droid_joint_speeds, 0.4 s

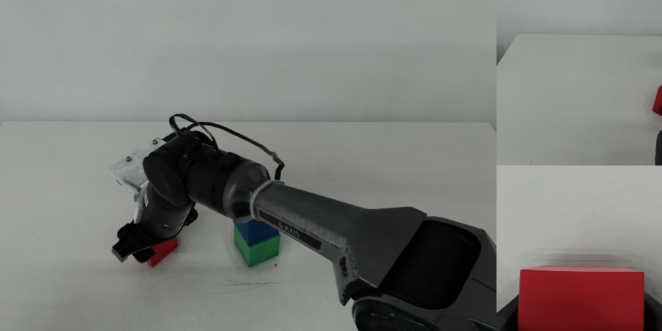R joints 49 145 -128 1 53 0, 382 155 22, 26 29 -92, 75 -66 0, 54. L joints 3 0 1 -2 18 0, 178 310 154, 96 8 -26, 8 -100 -1, 89. Camera 14 30 525, 72 -2 -69, -1 -100 2

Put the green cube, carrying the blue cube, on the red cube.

[-0.01, -0.43, 0.47, 0.03, -0.14, -0.02, 0.00, 0.00, 0.00, 0.00, 0.00, 0.00, 0.00, 0.00]
